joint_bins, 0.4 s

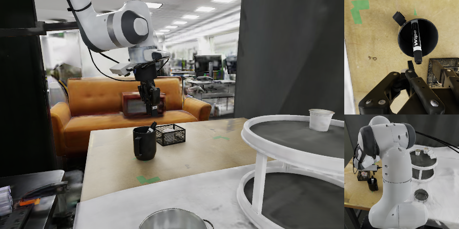R joints 14 16 22 -130 -19 152 38, 462 332 165, 14 4 -99, -20 98 1, 38. Camera 320 -398 331, 28 93 -23, 96 -28 0

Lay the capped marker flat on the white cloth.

135 145 119 133 111 138 138 108
